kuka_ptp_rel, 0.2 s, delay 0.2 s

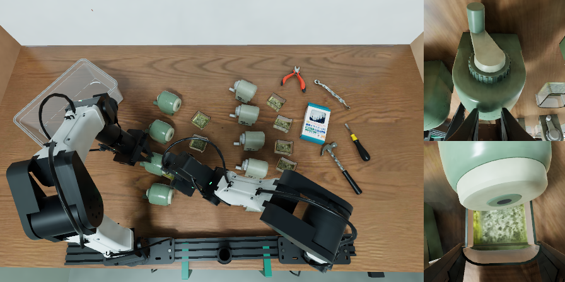R joints 60 115 56 7 -3 -2, 229 151 24, 28 56 -78, 89 -45 -1, 54. L joints 10 105 69 -70 24 -57, 266 234 91, -16 -45 -88, 95 -31 -2, 19. Camera 57 31 795, 35 1 -94, 0 -100 -1

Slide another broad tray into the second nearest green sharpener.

R: PTP_REL {A1 -0.79, A2 0.51, A3 0.95, A4 -0.78, A5 -1.34, A6 -2.19}
R: GRIP(42.9)
L: GRIP(18.2)
